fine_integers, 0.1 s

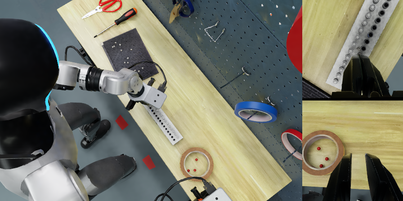R 264 -324 102, 70 7 -71, 10 -99 -1, 17. L 259 10 36, 20 -27 -94, -86 -50 -4, 0. Camera 144 -193 873, 15 23 -96, 85 -53 0
26388,-32403,10228,-28637,-1397,-11732,1686,25917,965,3602,25664,-14895,4758,0

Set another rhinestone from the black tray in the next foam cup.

26389,-32397,10227,-28629,-1387,-11723,1663,25845,551,4370,25528,-14960,4873,1360
